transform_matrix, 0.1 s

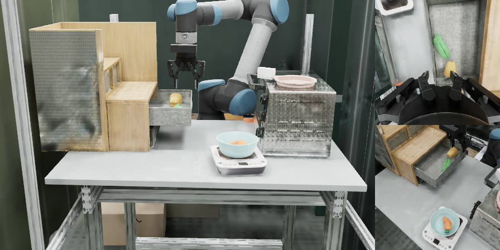R 295 -97 178, 0 0 -100, -9 -100 0, 60. Camera 1882 -26 515, -95 -4 -30, -4 100 0
matrix: 0.996 -0.088 -0.002 0.295 -0.088 -0.996 -0.001 -0.097 -0.002 0.001 -1.000 0.178; gripper: 0.060

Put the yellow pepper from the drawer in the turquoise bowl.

matrix: 0.991 -0.131 -0.002 0.291 -0.131 -0.991 -0.001 -0.136 -0.001 0.001 -1.000 0.207; gripper: 0.066
